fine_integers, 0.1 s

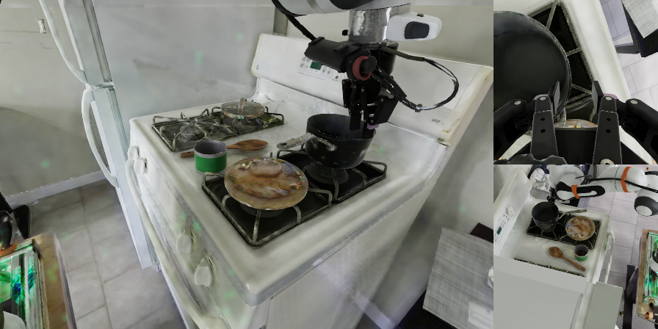R 710 -143 155, 15 -8 -99, -43 -90 0, 42. Camera 231 -366 354, 53 66 -53, 80 -60 4
71044,-14264,15469,30131,-6878,2567,4229

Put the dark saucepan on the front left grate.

72447,-14039,15686,30176,-6865,2492,4289
